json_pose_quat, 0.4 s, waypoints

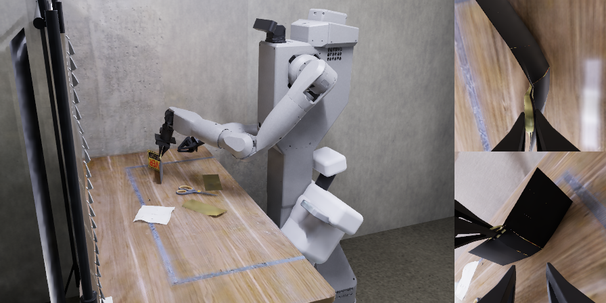R 458 -353 98, 95 14 -26, -10 -66 -74, 28. L 573 -275 112, 25 -18 -95, -96 9 -27, 9. Camera 957 1766 874, -32 -88 -34, -94 34 0
{"right": {"position": [0.458, -0.353, 0.098], "rotation": [0.298, -0.743, 0.281, -0.530], "gripper": 0.028}, "left": {"position": [0.573, -0.275, 0.112], "rotation": [0.036, -0.655, 0.739, -0.153], "gripper": 0.009}}

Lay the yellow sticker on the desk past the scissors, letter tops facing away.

{"right": {"position": [0.500, -0.327, 0.081], "rotation": [0.411, -0.730, 0.320, -0.443], "gripper": 0.014}, "left": {"position": [0.568, -0.272, 0.102], "rotation": [0.010, -0.658, 0.742, -0.124], "gripper": 0.000}}
